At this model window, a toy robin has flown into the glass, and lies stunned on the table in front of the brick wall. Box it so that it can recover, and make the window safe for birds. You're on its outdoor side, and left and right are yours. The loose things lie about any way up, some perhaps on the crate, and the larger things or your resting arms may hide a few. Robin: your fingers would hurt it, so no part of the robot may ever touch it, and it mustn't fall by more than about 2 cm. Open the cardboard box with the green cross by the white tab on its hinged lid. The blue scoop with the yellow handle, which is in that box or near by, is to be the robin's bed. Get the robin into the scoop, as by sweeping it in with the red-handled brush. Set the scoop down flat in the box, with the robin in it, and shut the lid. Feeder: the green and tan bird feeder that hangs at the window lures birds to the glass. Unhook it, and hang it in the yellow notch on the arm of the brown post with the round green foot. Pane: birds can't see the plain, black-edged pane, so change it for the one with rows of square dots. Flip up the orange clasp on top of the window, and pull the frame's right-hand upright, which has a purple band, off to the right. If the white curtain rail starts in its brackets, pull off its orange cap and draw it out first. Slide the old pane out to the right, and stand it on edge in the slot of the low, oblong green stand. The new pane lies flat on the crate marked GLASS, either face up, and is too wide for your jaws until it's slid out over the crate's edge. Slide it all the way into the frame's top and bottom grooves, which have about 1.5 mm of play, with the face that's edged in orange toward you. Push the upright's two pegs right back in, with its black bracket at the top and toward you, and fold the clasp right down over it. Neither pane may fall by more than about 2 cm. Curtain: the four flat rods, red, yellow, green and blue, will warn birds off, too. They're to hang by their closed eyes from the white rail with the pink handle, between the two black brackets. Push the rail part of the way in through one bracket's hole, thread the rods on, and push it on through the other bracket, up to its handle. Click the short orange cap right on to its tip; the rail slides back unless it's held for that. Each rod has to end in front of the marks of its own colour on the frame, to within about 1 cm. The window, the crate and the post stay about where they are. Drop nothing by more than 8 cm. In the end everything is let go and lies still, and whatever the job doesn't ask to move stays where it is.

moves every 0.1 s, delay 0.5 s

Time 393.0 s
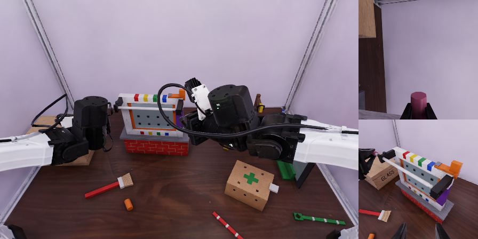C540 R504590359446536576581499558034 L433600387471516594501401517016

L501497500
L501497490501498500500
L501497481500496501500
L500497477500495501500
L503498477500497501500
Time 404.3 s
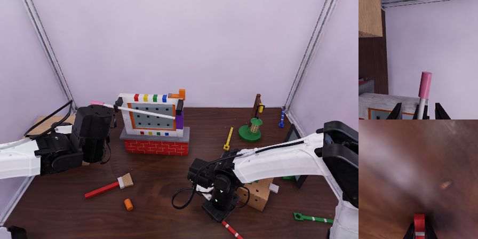C540 R530667327501600500573500568014 L436598376470516594501401517038

R499499500500500500490
R500500500500500500490
R500500500500500500491
R501500500500500500491
R500500500500500500491
R503489498500500499491
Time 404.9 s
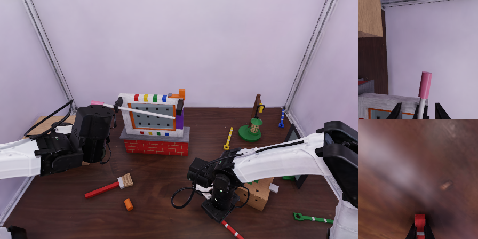C540 R529667327500600500573500568010 L436598376470516594501401517038

R506477497499500497491
R504470498499500498491
R501466500500500501491
R501472499
R502479499501500502491
R502487499
R502491499
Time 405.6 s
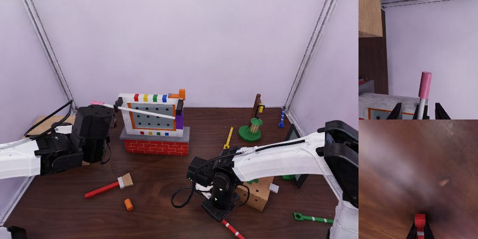C540 R529663327502600499573499568010 L436598376470516594501401517038

R500492500
R499492500
R499492500
R499493500
R499494501
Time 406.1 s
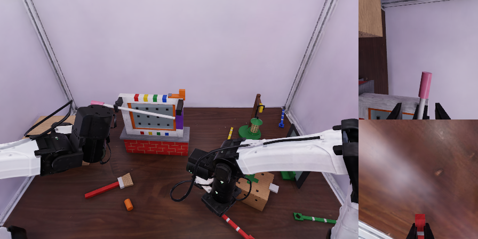C540 R529658327501600499573500568010 L436598376470516594501401517038

R499496501
hold
hold
hold
hold
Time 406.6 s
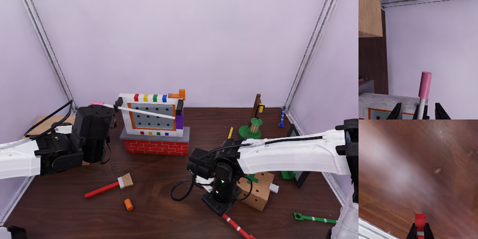C540 R529656327500600500573500568010 L436598376470516594501401517038

R486495502500496506491 L502500498497502508500
R472489503500491513491 L503501497494504515500
R461481505501489518491 L506502495492506521500
R454476505501487522492 L508503493491508525500
R460478505502489519491 L508502493492507521500
R459476505502488520491 L507503492493507520500
R458474505502488521491 L506502492493507520500
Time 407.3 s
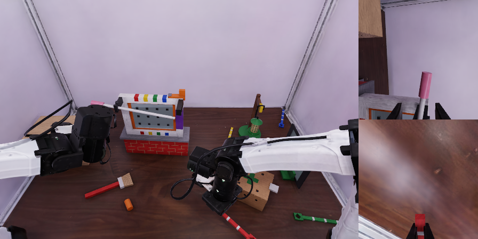C540 R528655327498600500572502569009 L436598376470516594505402518038

R462477504502489519491 L506501492494506517500
R457476505501488521491 L506500491494507519500
R453477505501487522491 L506500490494508520500
R448472507501486524491 L507500489493509522500
R446471508502486525491 L507500489493509523500
